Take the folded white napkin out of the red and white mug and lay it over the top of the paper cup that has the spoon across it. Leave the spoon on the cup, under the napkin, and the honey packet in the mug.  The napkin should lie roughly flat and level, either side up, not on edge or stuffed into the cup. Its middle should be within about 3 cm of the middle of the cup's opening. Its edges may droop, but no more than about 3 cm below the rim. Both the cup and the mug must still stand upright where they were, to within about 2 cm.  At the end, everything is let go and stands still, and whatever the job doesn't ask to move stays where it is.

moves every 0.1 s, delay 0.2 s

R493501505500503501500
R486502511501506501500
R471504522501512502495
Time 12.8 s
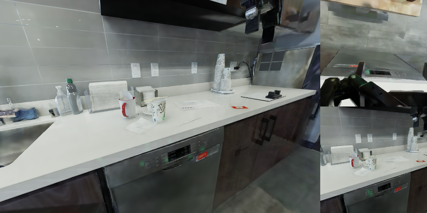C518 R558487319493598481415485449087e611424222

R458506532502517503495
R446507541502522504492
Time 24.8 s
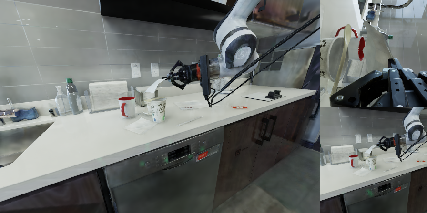C518 R503509380403515519485401503002e589422278

R500508500
R501515499
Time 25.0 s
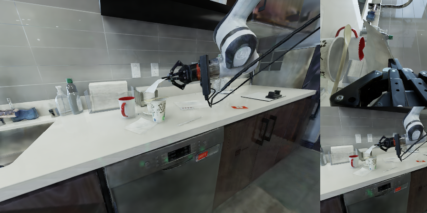C518 R503509380403515519485401504002e589422278

R503524499
R505530499
R509533500
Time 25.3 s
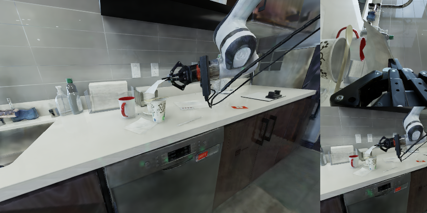C518 R503511379403516519485401505002e589422280

R512533501
R513530501
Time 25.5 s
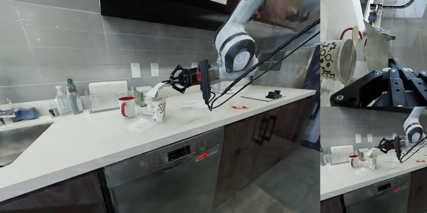C518 R504515379403516519485401506002e590423283

R513527501503500500498
R511522500503500500498
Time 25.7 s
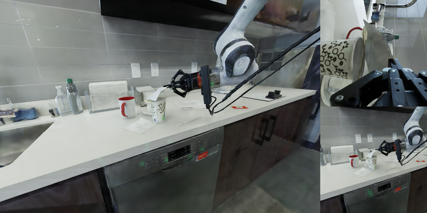C518 R506520380403516519485401506002e591425286

R510518500503500500498
R508514499503499500498
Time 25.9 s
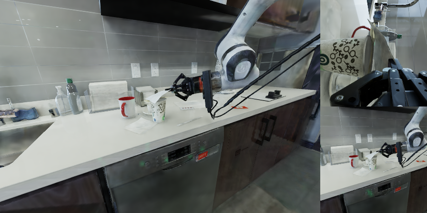C518 R508524380403516519485401506002e591426288

R506510499503499500498
R504506500503499500498
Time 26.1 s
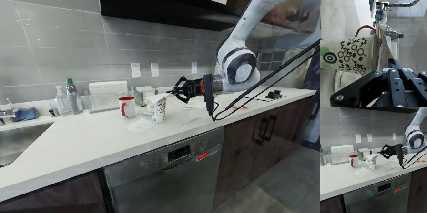C518 R509526380403516519485401506002e592426290

R502503500504500500498
R501502501504500500498
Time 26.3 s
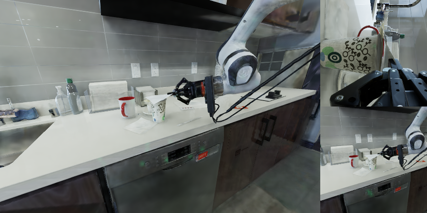C518 R510527379403516519485401506002e592427290

R501501501503500500498
hold
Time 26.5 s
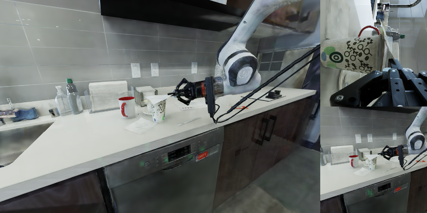C518 R510527379403516519485401506002e592427291

hold
hold
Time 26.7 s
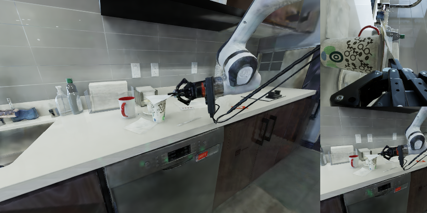C518 R510527379403516519485401505002e592427291

hold
hold
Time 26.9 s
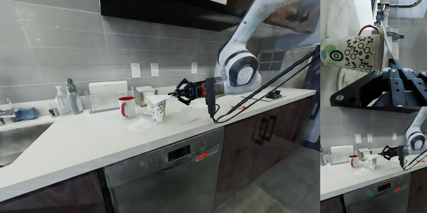C518 R510527380403516519485401504002e593427291

hold
hold
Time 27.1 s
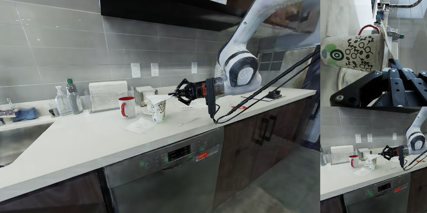C518 R510528380403516519485401503002e593427291

hold
hold
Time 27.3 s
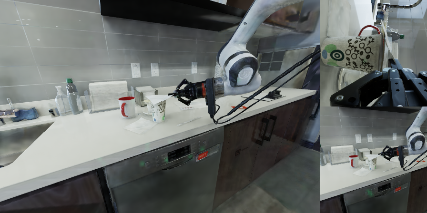C518 R510528379403516519485401503002e592427291

hold
hold
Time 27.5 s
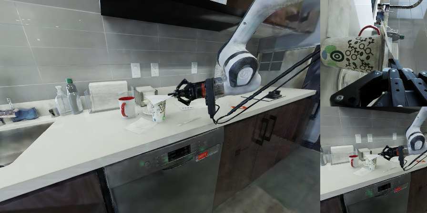C518 R510528379403516519485401503002e592427291

R501499501500501500516
R501499500500500500516
R504499500500500500523
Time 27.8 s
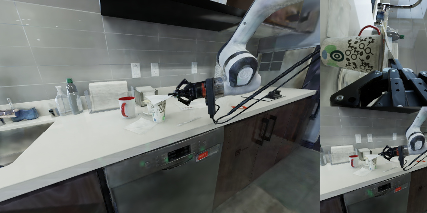C518 R510528380403516519485401503003e592427291

R506499499500500500514
R510499497500500500510
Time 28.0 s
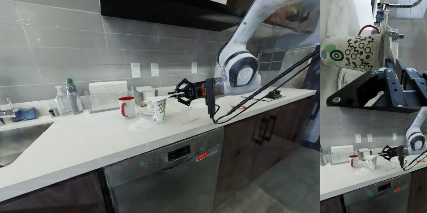C518 R510528380403516519485401504020e592427291

R514499496
R523499492500499500515
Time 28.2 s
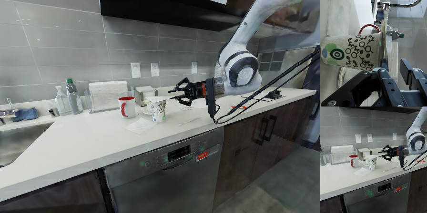C518 R511528380403515520485401504026e593427291

R530500489500499500512
R540496485500499499530
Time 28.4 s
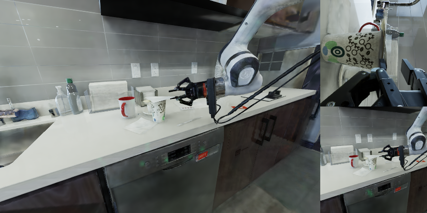C518 R513528381403515520485401504032e593427291

R546490482500499499521
R546479481500498499538
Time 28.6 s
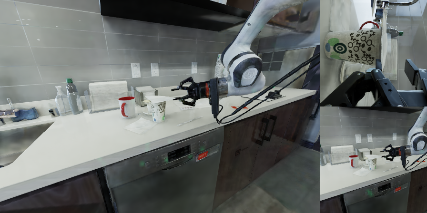C518 R517528381403514520486401504042e594427291

R543469480500498499530
R534466480499498498529
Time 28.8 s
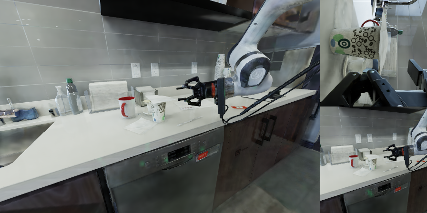C518 R524526380403514521486401503058e595426289

R526467481498499498521
R517476481497499498512
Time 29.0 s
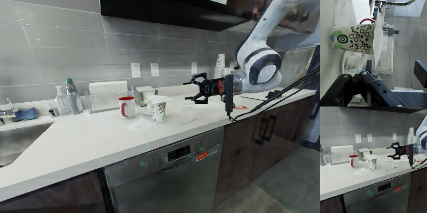C518 R530522379403513521487401501075e596424285

R511484482497499498500
R507492484497498498500
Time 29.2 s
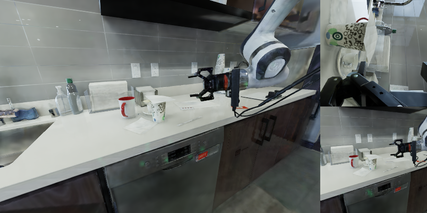C518 R532517379403513521487401501087e596423281

R506498486497498498500
R505500488497498499500
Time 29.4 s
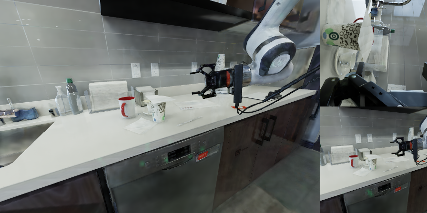C518 R533515378403514521486401501087e595422279

R505501489497499499500
R505501489497499499500
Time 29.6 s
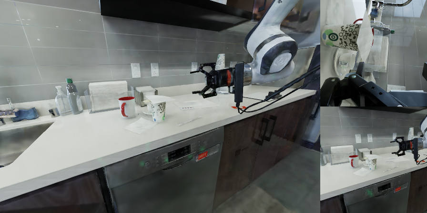C518 R533515377403514520486401501087e595421278

R505501489497499499500
R504500491
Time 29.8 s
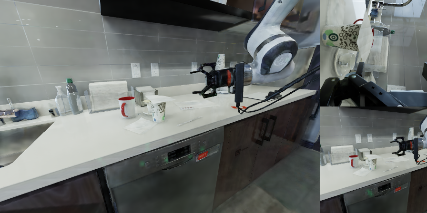C518 R533515377403514520486401501087e595421278

R502498494
R500498496
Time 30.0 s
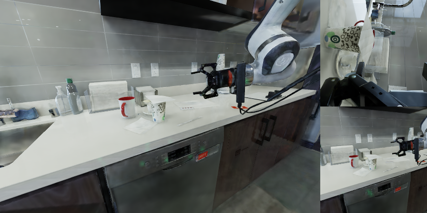C518 R534515376403515519486401502087e595421278

R499499498
hold
